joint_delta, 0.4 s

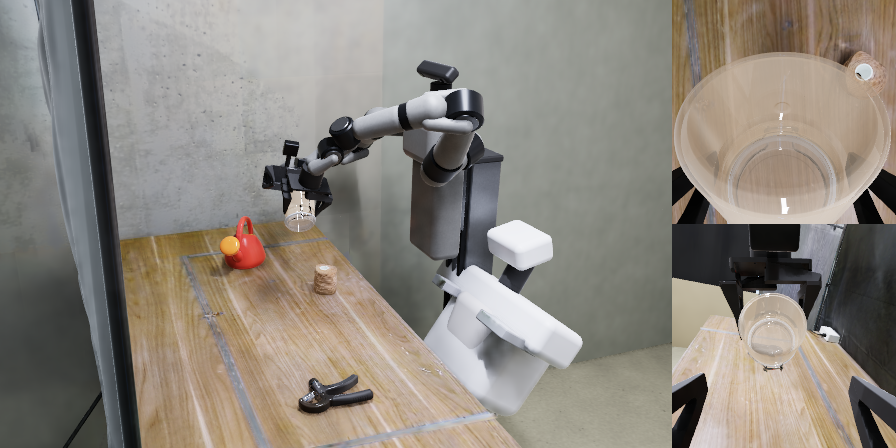R joints -4 67 -14 -130 50 -16 -48, 410 -62 295, 17 98 7, 96 -18 20, 89. L joints 21 137 62 -133 76 24 -46, 431 96 271, 15 -36 -92, -98 8 -19, 79. Camera 942 1686 845, -34 -88 -34, -93 36 0

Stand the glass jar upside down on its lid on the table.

R514530512500517484491501 L553294439430420524555460
